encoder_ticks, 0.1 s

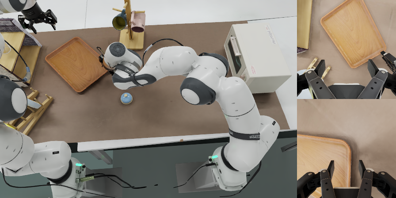R joints 40 43 9 -87 -20 156 111, 537 205 46, 35 32 -88, -65 -59 -48, 54. L joints 0 -1 -4 -99 0 103 -8, 583 442 325, 8 0 -100, 16 -99 1, 88. Camera -183 -15 1042, 45 -1 -89, -7 -100 -2
2504,2535,2155,1063,1816,3821,3312,54,2048,2038,2000,924,2043,3225,1960,88

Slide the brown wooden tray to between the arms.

2516,2543,2141,1079,1807,3831,3327,55,2048,2038,2000,924,2043,3225,1960,88
